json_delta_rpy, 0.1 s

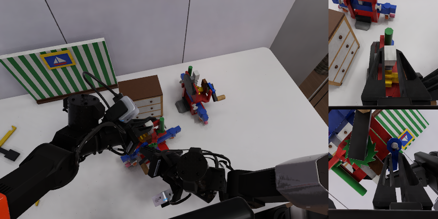R 264 23 143, 74 59 -32, -23 67 70, 8. L 317 1 169, 27 -83 -49, -95 -31 0, 14. Camera 58 25 663, 51 -13 -85, -26 -97 0

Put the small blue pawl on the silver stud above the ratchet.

{"right": {"position": {"x": -0.9, "y": 0.2, "z": -0.8}, "grip": 0.22}, "left": {"grip": 0.00}}
